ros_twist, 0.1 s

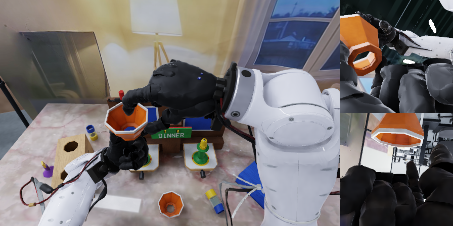R 302 50 492, -36 67 -65, -58 -71 -40, 23, tips -14 -133 179, -12 -169 181, -18 -134 104, -4 -136 98, 14 -135 95. L 335 83 407, -1 -2 100, 11 -99 -2, 44, tips 0 122 199, 5 181 186, 1 131 108, 14 131 99, 30 132 94. Camera 84 -9 723, 71 2 -70, 3 -100 0

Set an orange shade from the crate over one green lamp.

right_twist: {linear: {x: 0.013, y: 0.025, z: -0.077}, angular: {x: 0.02, y: -0.01, z: -0.02}}
right_gripper: {position: 0.023}
right_thumb: {thumb_x: 0.000, thumb_y: 0.000, thumb_z: 0.000}
right_index: {index_x: 0.000, index_y: 0.000, index_z: 0.000}
right_middle: {middle_x: 0.000, middle_y: 0.000, middle_z: 0.000}
right_ring: {ring_x: 0.000, ring_y: 0.000, ring_z: 0.000}
right_little: {little_x: 0.000, little_y: 0.000, little_z: 0.000}
left_twist: {linear: {x: -0.002, y: -0.004, z: -0.002}, angular: {x: 0.01, y: 0.00, z: -0.03}}
left_gripper: {position: 0.000}
left_thumb: {thumb_x: 0.000, thumb_y: 0.000, thumb_z: 0.000}
left_index: {index_x: 0.000, index_y: 0.000, index_z: 0.000}
left_middle: {middle_x: 0.000, middle_y: 0.000, middle_z: 0.000}
left_ring: {ring_x: 0.000, ring_y: 0.000, ring_z: 0.000}
left_little: {little_x: 0.000, little_y: 0.000, little_z: 0.000}
